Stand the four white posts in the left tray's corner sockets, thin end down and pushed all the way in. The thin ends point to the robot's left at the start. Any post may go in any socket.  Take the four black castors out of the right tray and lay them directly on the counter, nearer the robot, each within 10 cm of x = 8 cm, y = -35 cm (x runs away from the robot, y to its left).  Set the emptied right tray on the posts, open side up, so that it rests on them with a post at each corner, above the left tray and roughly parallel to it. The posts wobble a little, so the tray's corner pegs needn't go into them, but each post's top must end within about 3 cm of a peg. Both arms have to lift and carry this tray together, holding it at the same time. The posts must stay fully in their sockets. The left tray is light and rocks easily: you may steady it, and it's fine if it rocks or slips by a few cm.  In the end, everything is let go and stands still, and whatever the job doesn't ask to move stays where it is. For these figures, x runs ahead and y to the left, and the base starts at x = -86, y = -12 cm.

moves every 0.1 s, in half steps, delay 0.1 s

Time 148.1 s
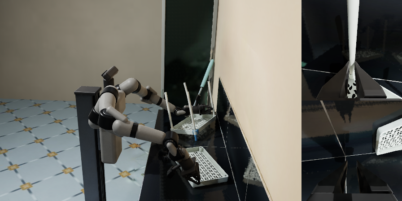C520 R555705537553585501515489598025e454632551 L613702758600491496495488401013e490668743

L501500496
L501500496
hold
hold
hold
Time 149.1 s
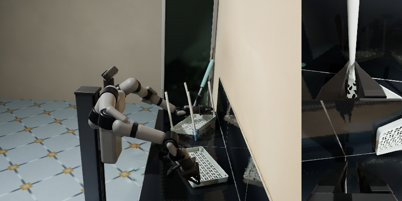C520 R555705537553585501515489598025e454632551 L613702758599491495494488401013e490669742

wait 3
L500502500500500500524
L500500500500500500524
L498500500500500500520
hold
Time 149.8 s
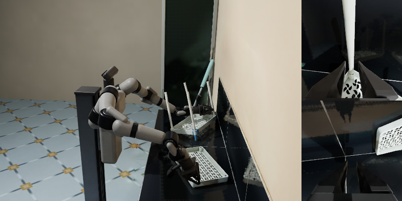C520 R555705537553585501515489598025e454632551 L613702758599491494493488401034e491669742

hold
hold
hold
hold
hold
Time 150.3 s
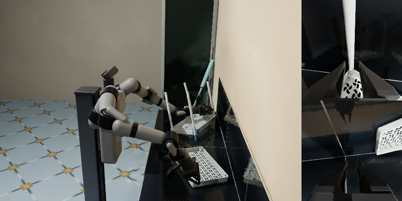C520 R555705537553585501515489598025e454632551 L613702758599491494493488401036e490669743

L480498503
L458502504
L459498494503504504500
L469494482505512509500
L488478459508524513500
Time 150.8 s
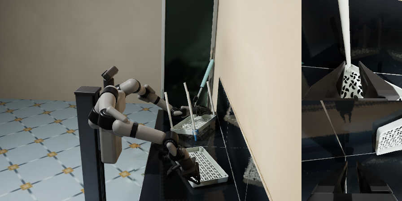C520 R555705537553585501515489598025e454632551 L607703755599493490489489401036e486665747

L500470445509532517500
L506460432511536519500
L506458426511538519500
L501460423511540521500
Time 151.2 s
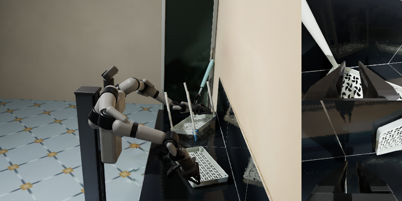C520 R555705537553585501515489598025e454632551 L606700743594508468468491406036e484656749

L501458421511540521500
L500452413511542523500
L497446408511544523500
L496440402514546524500
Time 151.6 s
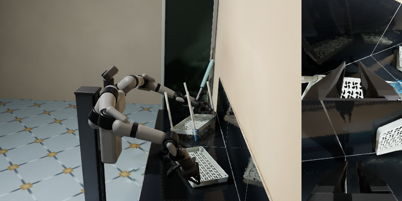C520 R555705537553585501515489598025e454632551 L604695726578527443444490418036e484647749

L496438400514544524500
L491432398514542524490e533478475
L485434393514542526490e538480468
L471444385516538526494
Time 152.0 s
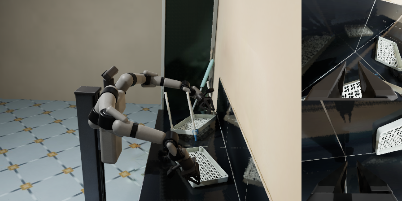C520 R555705537553585501515489598025e454632551 L601685706549547427423484438028e490642744

L462450380518534526500
R501502518500490502500 L449462384524528523500
R503506536500482502500 L439468384525522519500
R505510548501478504500 L428492391530516514500
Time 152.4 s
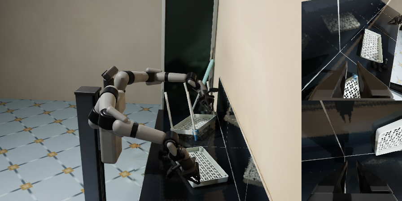C520 R556705539552585503512489599025e455633551 L592678684522565427415476453025e495636737

R503512550501478504500 L425510402533510507500
R503512548501478504500 L420528410535506505500
R501514548501478504500 L417538415537504503500e517502479
R501516548501478504500e510520497 L418546419539506502500e526512472
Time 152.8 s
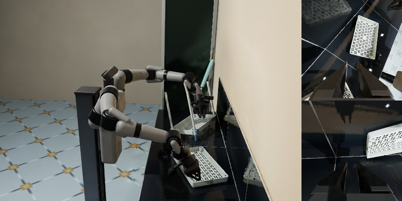C520 R557706548550586511497489599025e457634551 L576683665512582444414481453025e497631732

R499516549501476504500e510522497 L416552419539510502500
R501516546501478504500 L414562423541512502500
R500516544501480504500 L412560422541516502500
R504516542501482504500 L416552421539518504500
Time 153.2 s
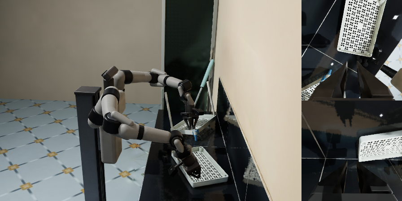C520 R557709556546587518482489598025e459637551 L558695650507595469411492455025e504634723

R505518534500486502500 L421550427539520504500e533484392
R505520521500492502500 L432544435539520504500e522466386
R504520514 L440530436535520503500
R505520509 L453522442529518502500
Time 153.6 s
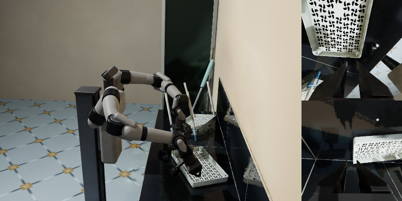C520 R559712563543587522474489596025e462640552 L541708637498600496406497465025e510634704

R507522505e510524499 L455532456527518502500
R508522503e510528499 L475538479516510502500e493484438
R507524505 L493536495506504499500e491480469
R503516506 L508512499
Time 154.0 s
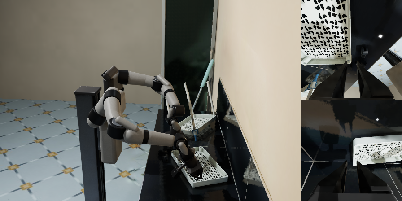C520 R560716563543587522474489596025e464644552 L533716631496599511403499474025e511633688

R504504501 L508498497
R503496495 L506494497
R503496495 L506496497
R501496496 L504496497
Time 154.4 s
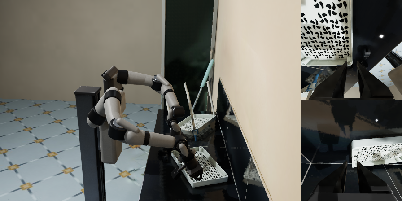C520 R560718565543588523474488596025e465645552 L533717631497599511403500474025e511632687

R501496496 L503496495
R502496498 L503496495
R501496496 L503496495
R501496496 L505496495
R502496498 L506496497
R501496496 L506496497
R501496496 L504496497
R502496498 L504496497
R502496498 L504496497
R501496496 L506496497
R502496498 L504496497
R502496498 L504496497
R501496496 L504496497
R501496496 L504496497
R502496498 L504496497
R502496498 L504496499
R501496496
R501496496 L502496498
R502496498 L502496498
R502496498 L504496497
R508514503 L502516500
R513528508 L502532502
R511530508 L501532504
R511526506 L503528504e491482481
R512518502 L504522499e488472475
